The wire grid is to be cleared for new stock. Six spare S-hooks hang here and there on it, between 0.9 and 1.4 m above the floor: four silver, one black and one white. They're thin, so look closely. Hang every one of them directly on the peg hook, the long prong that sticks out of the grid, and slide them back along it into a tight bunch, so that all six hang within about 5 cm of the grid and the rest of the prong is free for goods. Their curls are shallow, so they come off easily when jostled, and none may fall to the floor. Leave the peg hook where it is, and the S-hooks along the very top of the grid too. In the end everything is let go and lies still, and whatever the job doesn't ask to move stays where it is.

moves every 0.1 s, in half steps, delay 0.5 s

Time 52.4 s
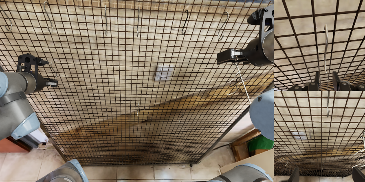C556 R583602349496585553600501506087 L418661367508577564599500488025

L502508510500498500474
L502504506
L500500504500500500489
L500500502500500500495
L500500502500500500495
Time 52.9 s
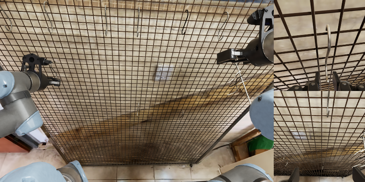C556 R583602349496585553600501506087 L418664371508577564599500488025

L500498502500500500495
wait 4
L500490498
L500482496
L498476490
L499472486
L497472482
L497470480
L497470480
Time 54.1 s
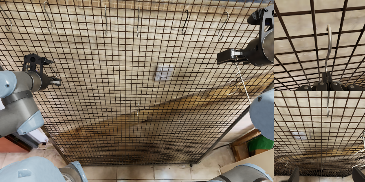C556 R583602349496585553600501506087 L419665372508577564599500488004

L497470478
L497468474
L496464468
L496462464
L494460460
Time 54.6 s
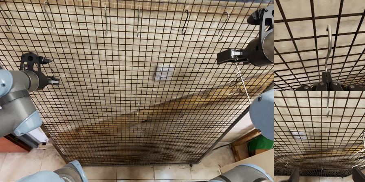C556 R583602349496585553600501506087 L418661369508577564599500488004

L506458458508510498496
L516458455514520495495
L518468465514520495495
L515480475510516494495
L509488486506510496495
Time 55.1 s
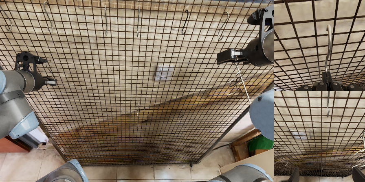C556 R583602349496585553600501506087 L418656364508577564599500488004

L504494492
L502498496
hold
hold
hold
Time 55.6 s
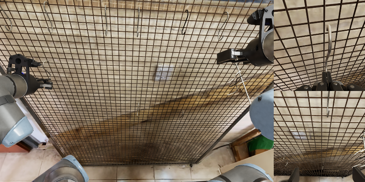C556 R583602349496585553600501506087 L420651359515573567598498480004

hold
hold
L514504505500504500495
L551516512502516498495
L609532523504534496495
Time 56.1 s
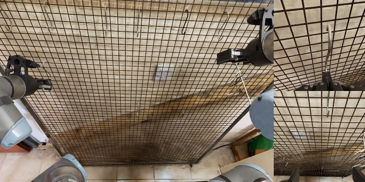C556 R583602349496585553600501506087 L420651359516572567598498479004

L681552525506556492495
L750568514510578490495
L714558506508566492496
L753568482511578488495
L783574448511586486495
L731560449509570488495
L756566416509578486495
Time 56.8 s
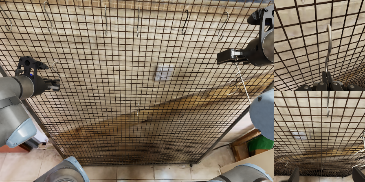C556 R583602349496585553600501506087 L434655362528571565593497464004

L686548429504556490495
L705552402507562488495
L706552380505564488495
L698550369505564488495
L662542382504554490495
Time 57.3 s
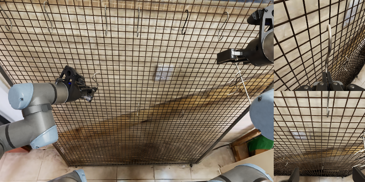C556 R583602349496585553600501506087 L472665357556565551571494430004

L610528413502538492495
L565518445502522496495
L533510470502512498495
L517504485
L508502492
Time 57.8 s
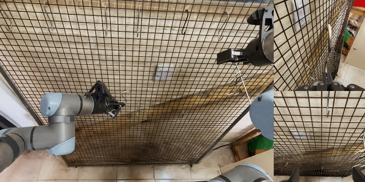C556 R583602349496585553600501506087 L503673342573560532544493411004

L504500496
hold
hold
hold
hold
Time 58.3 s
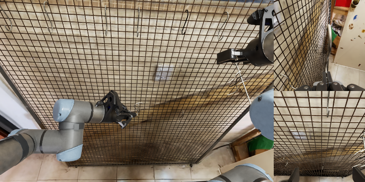C556 R583602349496585553600501506087 L510675335577558525536493407004

L504498508
L519490525
L544478550502502502495
L580464578506504504495
L623450602508506504495
L673440616512508503495
L723434619514508499495
L686448591512506497495
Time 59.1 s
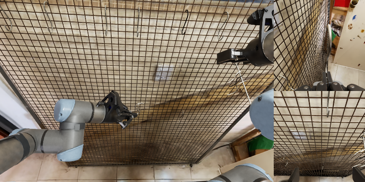C556 R583602349496585553600501506087 L512674336577558525535493407004

L723446577512506493495
L756446556511506486495
L710458538509504488495
L743456518509504482495
L761456492507504478495
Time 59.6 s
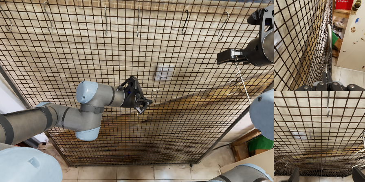C556 R583602349496585553600501506087 L534667352577558525531499405004

L709466488507502482495
L722466467505504480495
L713468452503504478495
L699472443501504478495
L663478448501504482495
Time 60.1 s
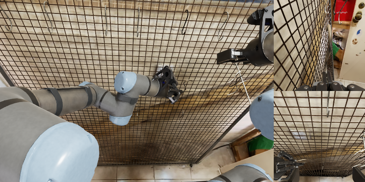C556 R583602349496585553600501506087 L568660358582552526529502404004

L610486461501502488495
L565492477500502492496
L535494488
L516496495
L508498498
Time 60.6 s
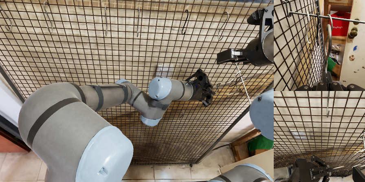C556 R583602349496585553600501506087 L601655352587542525527501404004

hold
hold
hold
hold
hold
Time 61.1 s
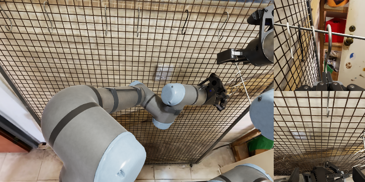C556 R583602349496585553600501506087 L609654349589539524526500403004

L510500504
L522500507498498502495
L534500510
L542500510
L540500508
L538506508
L534512508
L532518508
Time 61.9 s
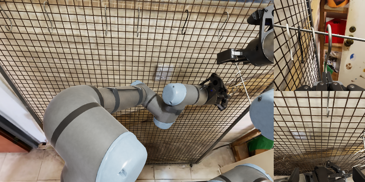C556 R583602349496585553600501506087 L610654350589539524526500404004

L532520508
L526522505
L522524505
L518524505
L514524505
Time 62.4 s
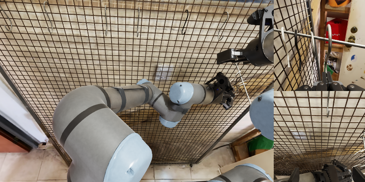C556 R583602349496585553600501506087 L616654351588540525527499404004

L510518502500500500514
L506512500500500500511
L504506500500500500510
L502504500500502500510
hold
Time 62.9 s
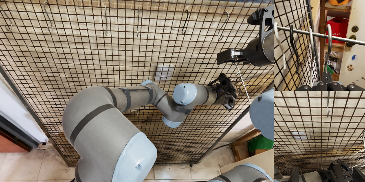C556 R583602349496585553600501506087 L620658352588540524527499404004

hold
hold
hold
hold
hold
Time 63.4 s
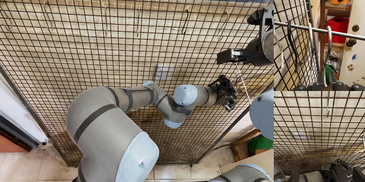C556 R583602349496585553600501506087 L621659353588540524527499404014

hold
L486490495
L470480491
L457472486
L449462484
L443458483500498500511
L441458483500498500511
L455466486500498500511
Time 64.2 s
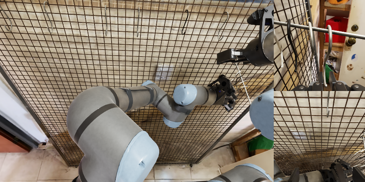C556 R583602349496585553600501506087 L620660352588540524526499403014

L468476490500500500511
L482484493
L490490496
L494494496
L496496498
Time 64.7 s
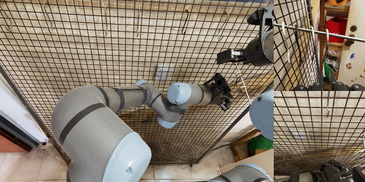C556 R583602349496585553600501506087 L612654350588540524527499404025

L498496498
hold
hold
hold
hold
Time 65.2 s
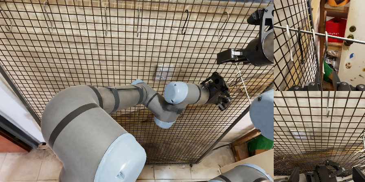C556 R583602349496585553600501506087 L610653350588541524527499404026

hold
L494514506498494500500
L469554521490482506500
L430610541479464513500
L379678560469442521500
L320734573459420528500
L343698559467432522500
L297720550465420526500
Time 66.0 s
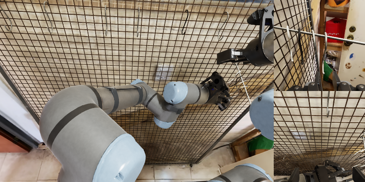C556 R583602349496585553600501506087 L608654350587541526529498404026

L344662533475440519500
L295686524471424525500
L339638514479442519500
L286660504477426523500
L332620500483444517500
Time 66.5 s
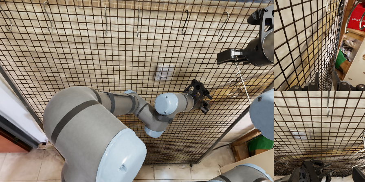C556 R583602349496585553600501506087 L586682359570557544560488421026

L282634486483430521500
L253634472485422523500
L295606472489436519500
L286596462491434522500
L306576459495442520500
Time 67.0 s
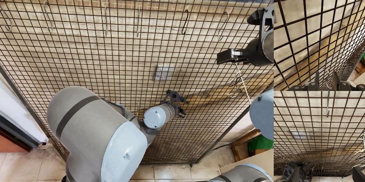C556 R583602349496585553600501506087 L559705362545569557584488448026

L338558462497452518500
L385538472497466512500
L429522483500480508500
L460512490500490504500
L480508495
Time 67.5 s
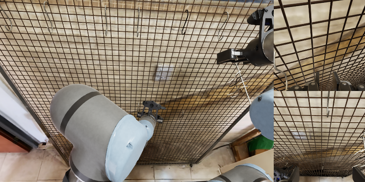C556 R583602349496585553600501506087 L530720358519575563597494477026

L490506498
L494504498
L496504498
hold
hold
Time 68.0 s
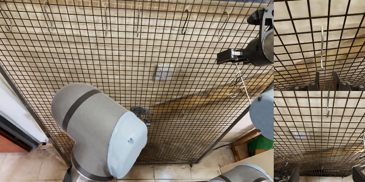C556 R583602349496585553600501506087 L516724355506576564600499491026

hold
hold
hold
L504506510
L503514520
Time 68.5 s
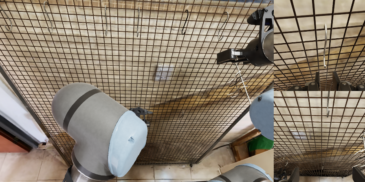C556 R583602349496585553600501506087 L515725354506576564600500492026

L505520530
L504524536500498500500
L504526536
L504528536
L504530534
L504530532
L504530532
L502530532
L503522524500500500474
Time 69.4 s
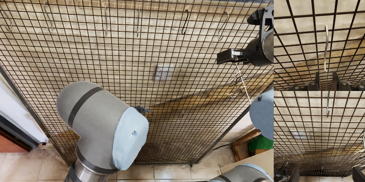C556 R583602349496585553600501506087 L516728359505577564600500492026

L501514518500500500474
L502508510500500500474
L502504506
L502502504500500500489
hold
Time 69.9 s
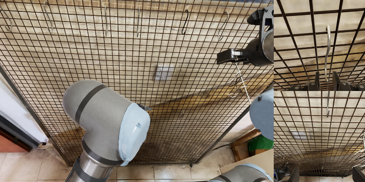C556 R583602349496585553600501506087 L516733363505577564600500493026

hold
hold
hold
hold
hold
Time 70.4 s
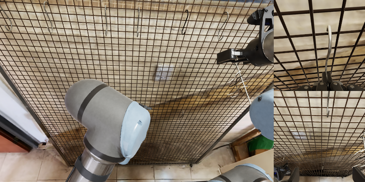C556 R583602349496585553600501506087 L516734365505577564600500493004

hold
L500492498
L500484496
L500476490
L501470486
L501466482
L501466480
L501466478
L501466478
L499464472
L500462468
L498460464
L498458460
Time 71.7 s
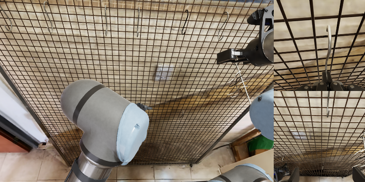C556 R583602349496585553600501506087 L516730362505577564600500493004

L510456454500510498496
L520456449500518496496
L522466459500518496496
L517474471502514496496
L513484483502508498496
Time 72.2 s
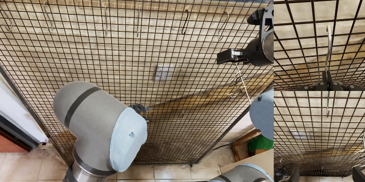C556 R583602349496585553600501506087 L516724358505577564600500493004

L506490492
L504494496
L504494498
L504496498
hold
